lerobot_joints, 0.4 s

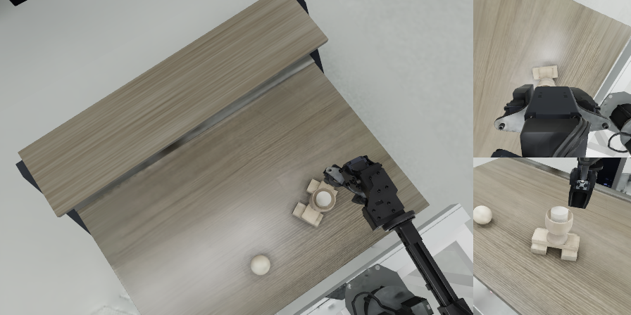R joints -8 -9 20 -1 78 58, 257 -34 147, 0 -2 -100, -91 -42 0, 54. Camera 284 185 934, 16 -10 -98, -53 -85 0
{"j1.pos": -7.7, "j2.pos": -9.0, "j3.pos": 20.2, "j4.pos": -1.4, "j5.pos": 77.7, "j6.pos": 58.3, "grip.pos": 96}

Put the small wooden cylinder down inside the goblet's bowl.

{"j1.pos": -10.4, "j2.pos": -9.2, "j3.pos": 18.5, "j4.pos": -1.0, "j5.pos": 80.2, "j6.pos": 56.1, "grip.pos": 100}
